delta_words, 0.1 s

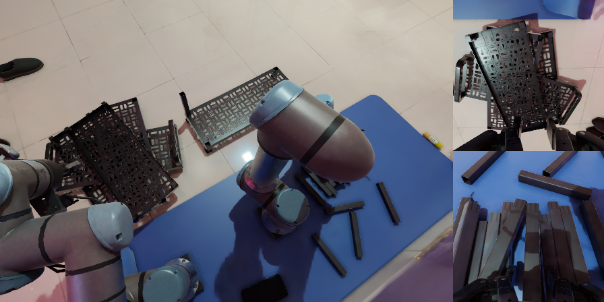R 428 959 362, 27 87 -42, -84 0 -54, 45. L -423 581 190, -25 89 38, -86 -3 -50, 36. Camera 1003, 0 92 40, 100 0 0

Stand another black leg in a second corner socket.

R close 40 L open 1
